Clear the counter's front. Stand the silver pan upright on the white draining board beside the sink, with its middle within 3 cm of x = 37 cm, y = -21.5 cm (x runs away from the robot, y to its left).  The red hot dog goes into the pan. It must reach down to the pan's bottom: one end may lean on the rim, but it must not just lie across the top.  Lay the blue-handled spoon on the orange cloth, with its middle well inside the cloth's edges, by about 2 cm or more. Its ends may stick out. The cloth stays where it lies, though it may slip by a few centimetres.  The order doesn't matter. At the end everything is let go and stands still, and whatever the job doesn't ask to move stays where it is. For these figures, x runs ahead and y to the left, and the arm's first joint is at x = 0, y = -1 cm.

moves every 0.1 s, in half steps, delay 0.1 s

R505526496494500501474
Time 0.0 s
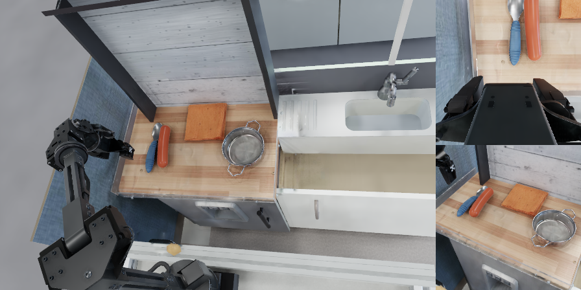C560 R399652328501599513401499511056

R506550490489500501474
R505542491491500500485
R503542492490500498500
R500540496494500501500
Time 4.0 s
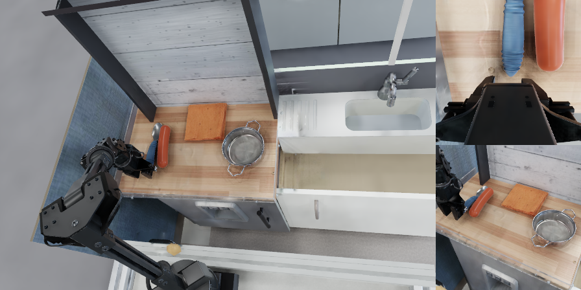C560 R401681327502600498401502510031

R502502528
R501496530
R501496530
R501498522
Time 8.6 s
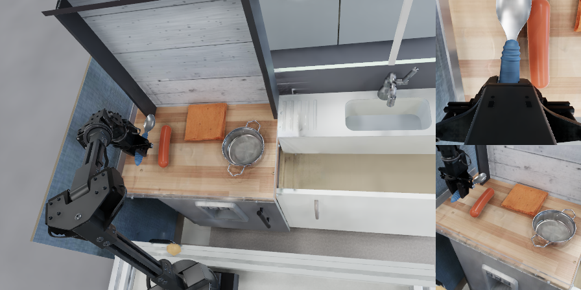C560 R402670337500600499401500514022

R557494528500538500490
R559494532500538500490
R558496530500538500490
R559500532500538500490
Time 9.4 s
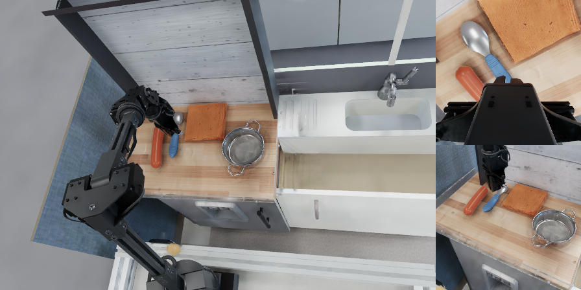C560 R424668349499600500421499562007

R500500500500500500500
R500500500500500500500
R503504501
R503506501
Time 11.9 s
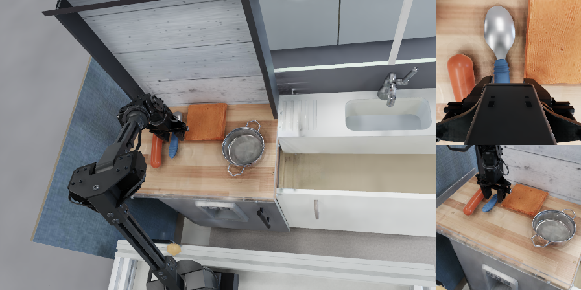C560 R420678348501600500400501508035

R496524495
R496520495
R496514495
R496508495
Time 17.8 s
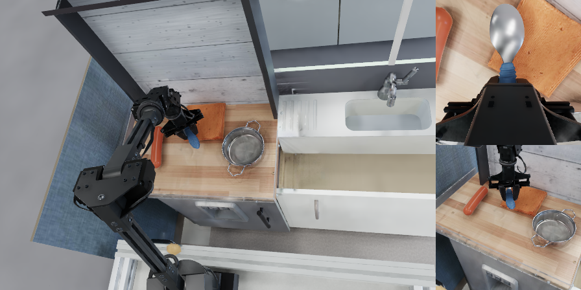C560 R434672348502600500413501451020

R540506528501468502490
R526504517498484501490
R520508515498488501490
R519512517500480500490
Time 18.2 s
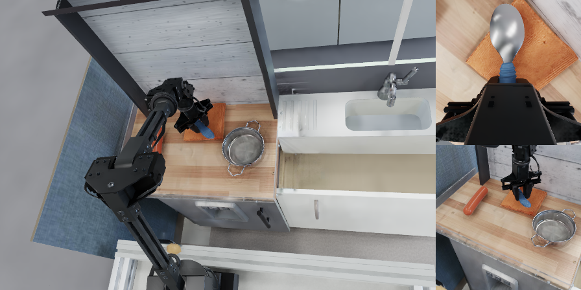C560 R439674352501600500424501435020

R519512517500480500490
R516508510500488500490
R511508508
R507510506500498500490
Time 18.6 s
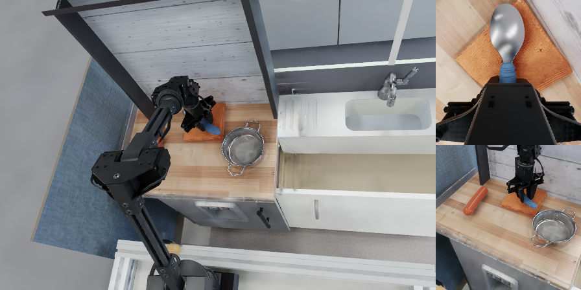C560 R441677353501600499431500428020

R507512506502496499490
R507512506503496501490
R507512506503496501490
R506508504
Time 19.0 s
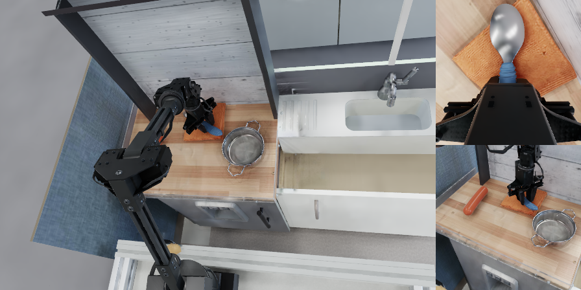C560 R441679353501600498434499425020

R506504504
R506500504
R506500504
R506500504
R506498504
R506500504
R506500504
R506500504
R505498502
R505498502
R505500502
R505500502
R504498503
R504498505
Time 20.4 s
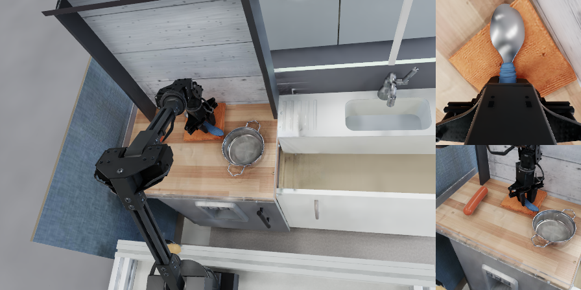C560 R441680353501600499434500425019

R504498503
R504498500500502500517
R504498500500502500517
R505494502500502500513
R503490501
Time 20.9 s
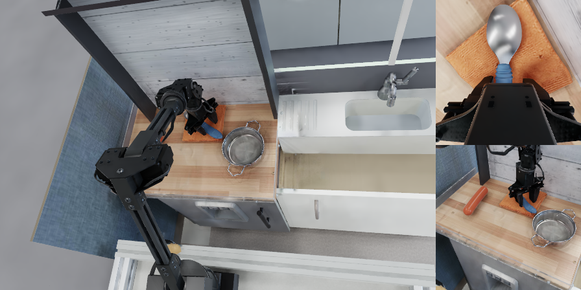C560 R441680353501600499434500425035

R504462500502510499500
R505436497502520499500
R517432483502530499500
R526440470504536500500
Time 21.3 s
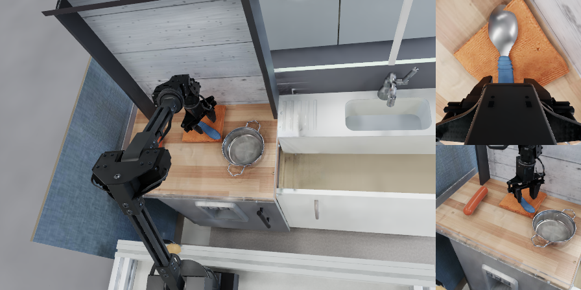C560 R441672353501600499425500433035

R535464453502538499500
R538484440499538498500
R526494461499522498500
R523498469502520499500
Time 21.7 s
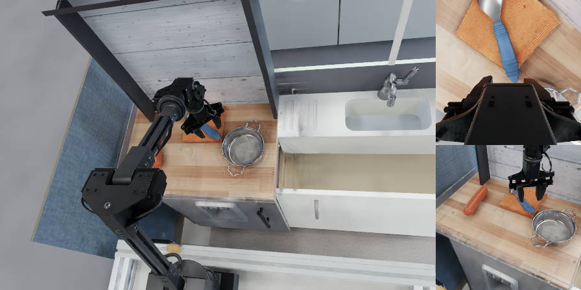C560 R447667343500600498412499452035

R523502469502522499500
R524502467500522500500
R518500478502516499500
R514504482502514499500
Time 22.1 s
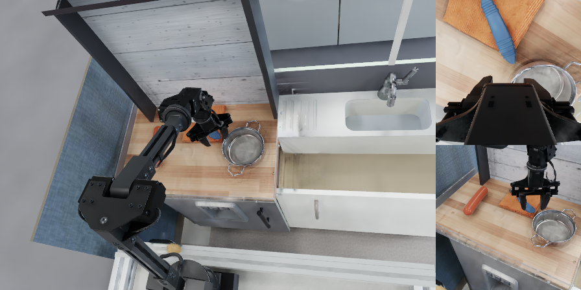C560 R450668338500600498407499463035

R513508485502514499500
R511510486500512500500
R509508487500512500500
R510508489502512499500
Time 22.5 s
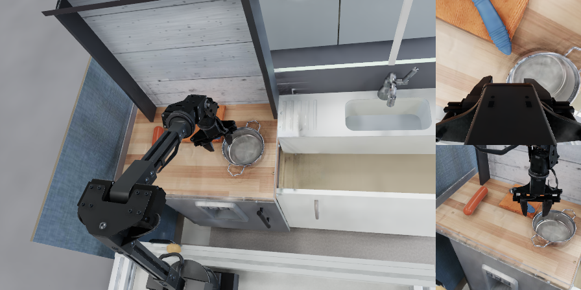C560 R452670335500600498405500470035

R510508489502512499500
R508508489500510500500
R506502493500506500500
R504500498
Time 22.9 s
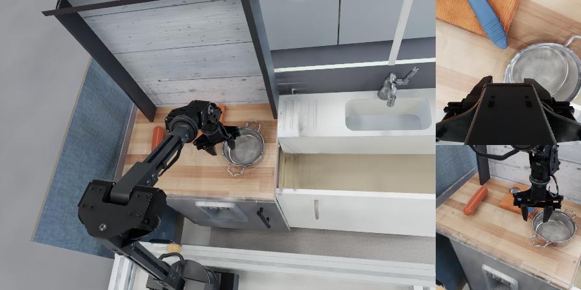C560 R453671334501600498403500475035

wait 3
R502514499
R502524499
R501528497
R498526496
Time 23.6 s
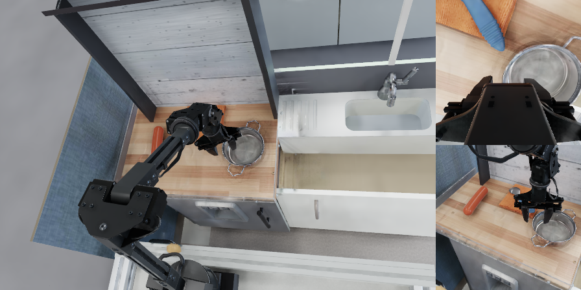C560 R453674334501600500403501476035

R499518498
R501514497
R501516497
R499518498
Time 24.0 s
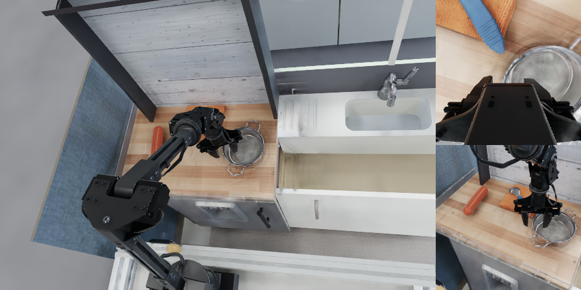C560 R453677334501600500403501476035

R499518498
R501516497
R502510499
R500506500
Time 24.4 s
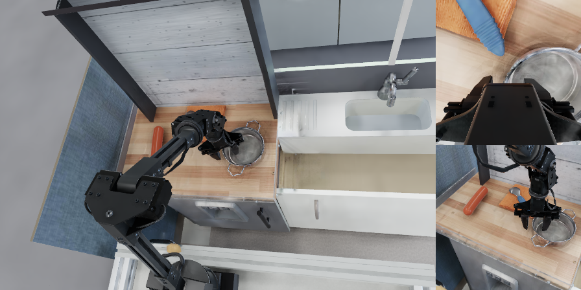C560 R453679334501600500403501476035

hold
hold
hold
hold
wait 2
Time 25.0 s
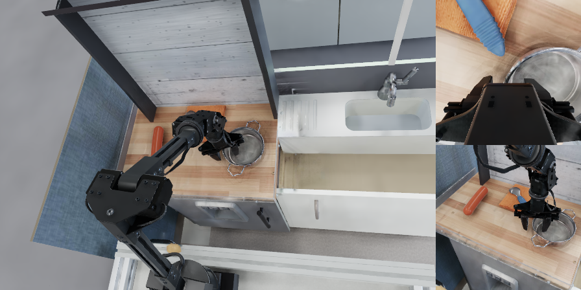C560 R453679334501600499403501476035

hold
R500500500500500500464
R500500500500500500464
R500500500500500500479
R500502500500500500494
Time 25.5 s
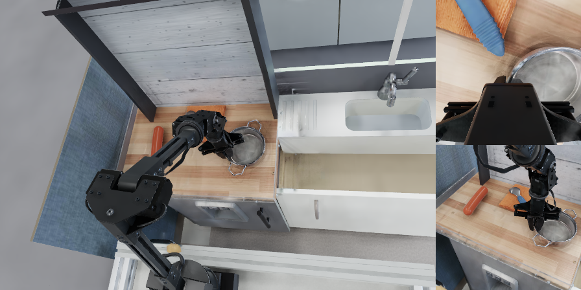C560 R453679334501600499403501477007

R500502500500500500494
R499502498500500500494
R499478498
R500456500
R500438500
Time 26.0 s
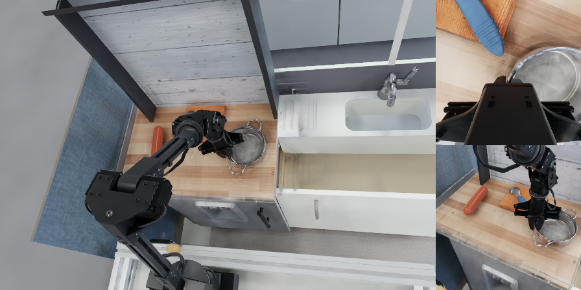C560 R452678333500600497403500477006

R502426504
R502448510
R503476507
R502492504
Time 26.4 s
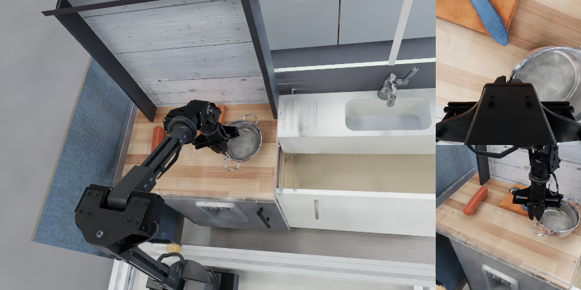C560 R452669333500600499403499477006

R502492504
R501492502
R502492504
R502492504
R501492502
R501492502
R502492504
R502492504
R501492502
R501492502
R513482476499488498495
R524470451500476500495
R523472456502482499495
R529484453501484497495
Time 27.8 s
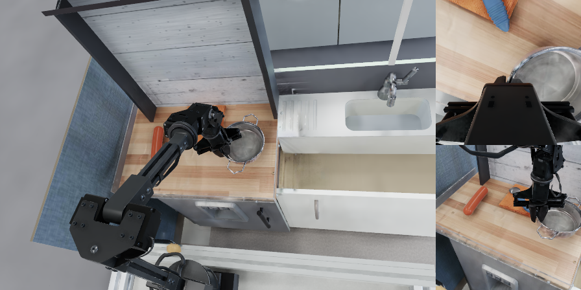C560 R456666328500600500406500467006

R534492444499474498495
R539492442500476500495
R552490456502478499495
R564492461499476498495
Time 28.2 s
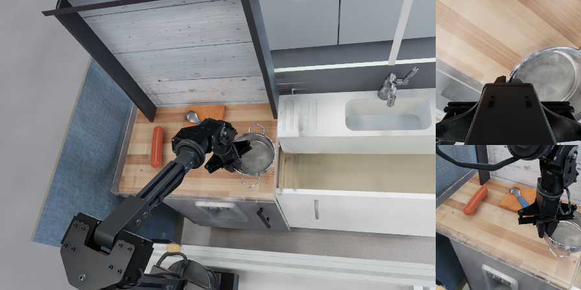C560 R463665318500600500415500448006

R559494466499480498495
R560494492500480500495
R567494515499474498495
R564494523499478498495
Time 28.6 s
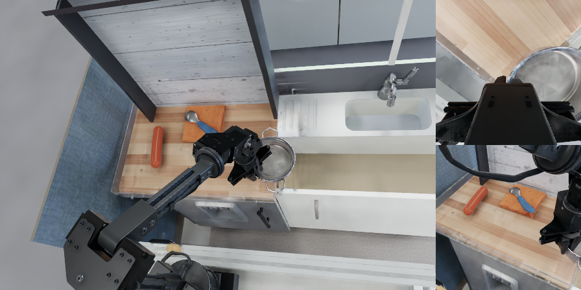C560 R475665316500600501425501434006

R557496533497478499495
R557494546497474499495
R551496547500476500495
R545500549499474498495
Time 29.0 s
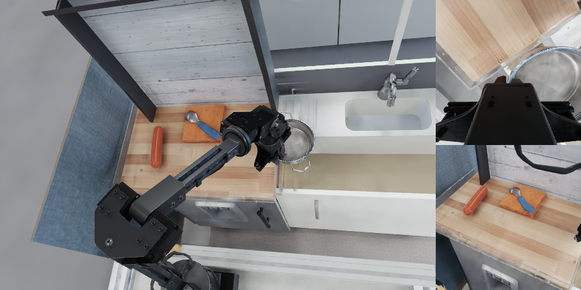C560 R485664323500600501438501422006

R545500554499474498495
R543500553499474498495
R531512543499478498495
R522520534499480498495
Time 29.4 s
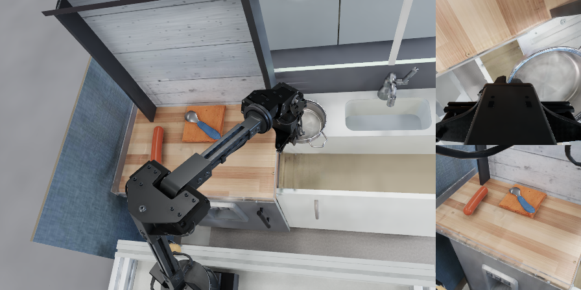C560 R493666333500600501451501413006

R515520526497482499495
R513514523499486498495
R510508517499490498495
R505506511499492498495
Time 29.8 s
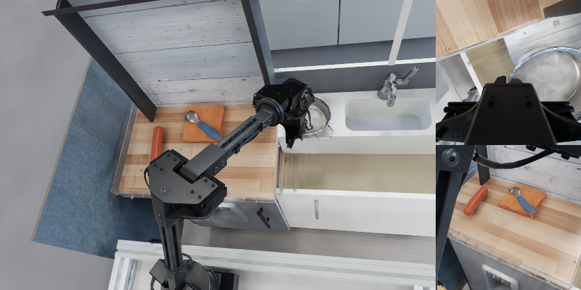C560 R496671336499600500458500409006

R503506507
R503508505
R502508504
R502510504
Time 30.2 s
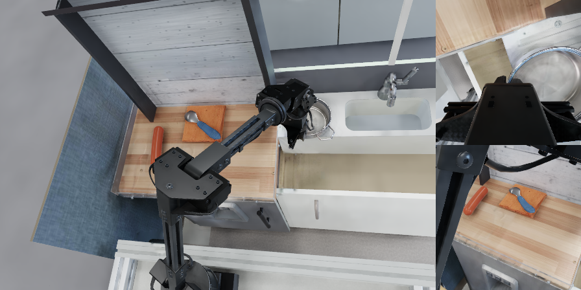C560 R496673336499600499459499409006

R502506504
hold
hold
hold
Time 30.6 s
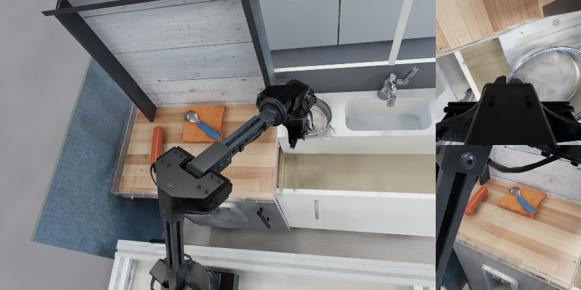C560 R497673337499600500460500409006

hold
R499500503500496500540
R498500501500498500540
R498496501500500500535
R498490501500500500515
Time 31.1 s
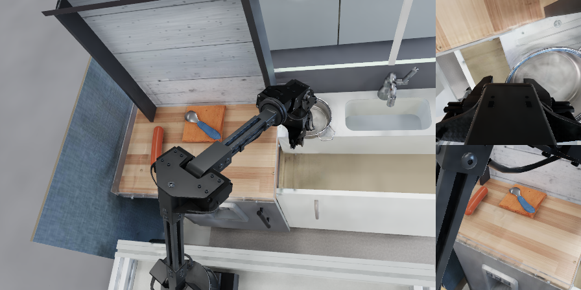C560 R497673337500600500461500408046

R491456500500504500500
R483424497500510500500
R459436493501518497500
R440460491503524496500
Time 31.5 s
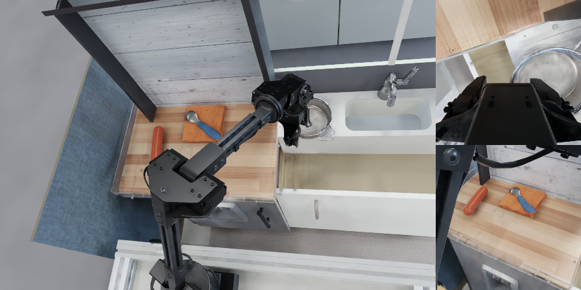C560 R494664337500600500454501411049

R429484485500522500500
R430492487500522500500
R426494488502524499500
R427496490502522499500
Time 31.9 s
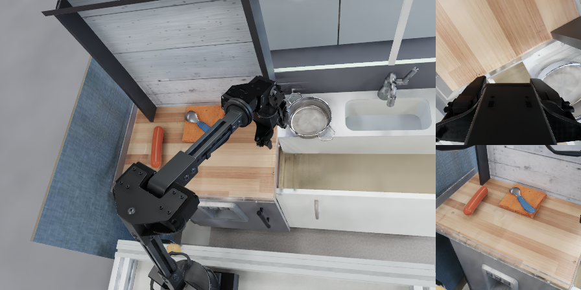C560 R480663333500600498438499421049

R428498492502522499500
R426500493501524502500
R426500493501522502500
R425500496500522500500
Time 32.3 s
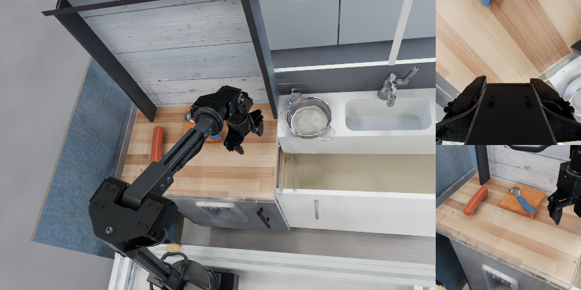C560 R466664332501600498426499433049

R422500499500522500500
R425500500503520501500
R426500502503520501500
R424500503501524502500
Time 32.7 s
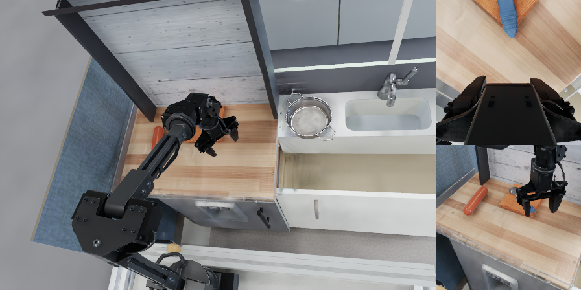C560 R452664333501600498415500447049

R425502504501522502500
R424502507501522502500
R424500507500522500500
R426502508500520500500
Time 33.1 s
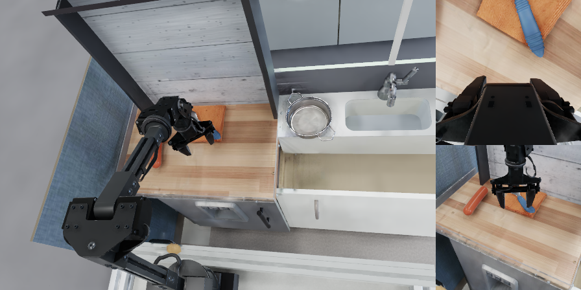C560 R437664334501600498407500464049

R427502514503520501500
R427502519501522502500
R430502520500522500500
R433504518500520500500
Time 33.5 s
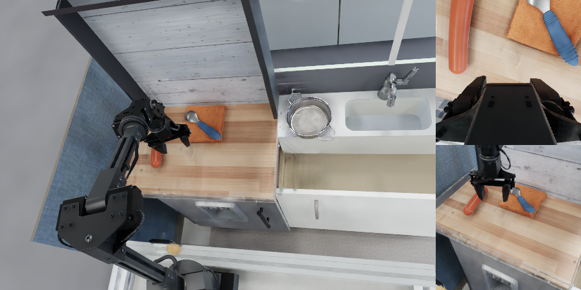C560 R423665337500600498402500482049

R441508516500518500500
R452508516500514500500
R462506513500512500500
R475502507500508500500
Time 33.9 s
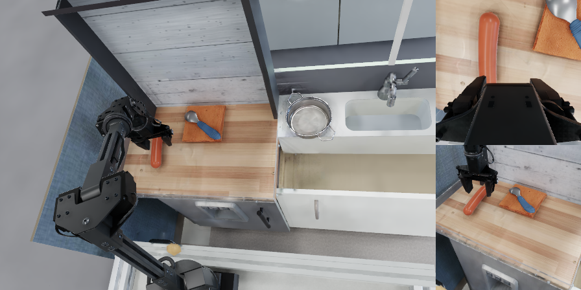C560 R413667340500600498400500493049

R483506506500506500500
R487510506500508500500
R487512506500506500500
R488510508502506499500
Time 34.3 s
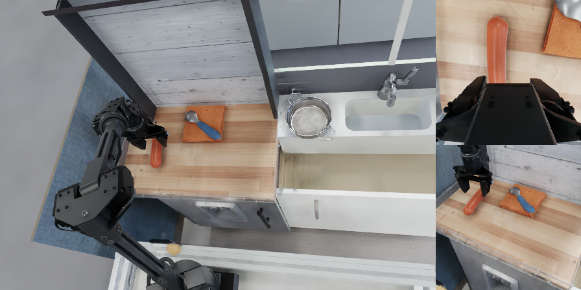C560 R411669340500600497400500497049

R488508508502506499500
R490510507500506500500
R488508508502506499500
R492504506
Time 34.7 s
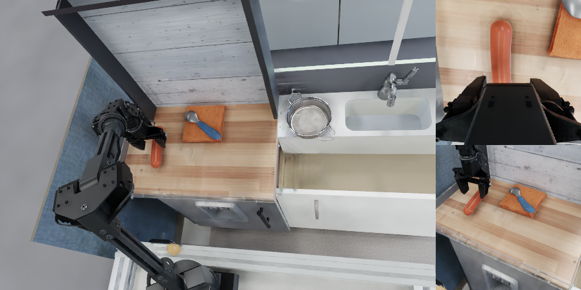C560 R409671341501600497400501502049

R495500503
R497498504
R498496505
R499498503
